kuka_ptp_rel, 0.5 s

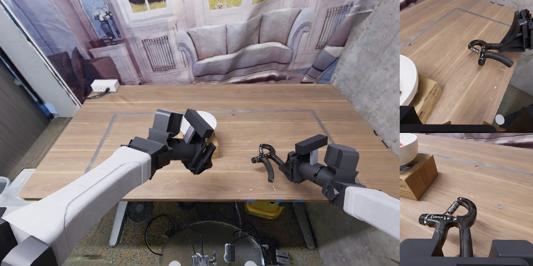R joints -10 82 35 14 -30 -17, 367 -240 79, 80 37 -48, 41 -91 -2, 17. L joints -21 87 64 -18 31 22, 346 37 159, 41 -71 -57, -86 -52 3, 47. Camera 9 45 645, 69 1 -73, 0 -100 -2

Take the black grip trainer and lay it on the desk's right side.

R: PTP_REL {A1 -8.74, A2 5.90, A3 3.88, A4 -0.16, A5 -4.62, A6 -3.03}
R: GRIP(0.0)
L: PTP_REL {A1 2.50, A2 -5.37, A3 -3.34, A4 -1.06, A5 -6.12, A6 -5.08}
L: GRIP(46.2)
